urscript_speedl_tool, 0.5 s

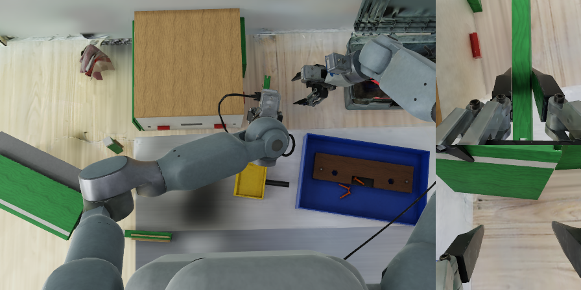R 221 1203 376, -53 85 -2, -3 0 100, 69. L 131 1201 323, 7 88 46, 99 -1 -13, 18. Camera 1330, 0 98 18, 100 0 0

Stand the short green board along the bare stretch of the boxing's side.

speedl(in_tool([0.000, 0.000, 0.000, 0.00, 0.00, 0.00]), a=5) # right
rq_move(78) # right
speedl(in_tool([-0.009, -0.011, 0.021, 0.01, 0.02, -0.02]), a=5) # left
rq_move(255) # left
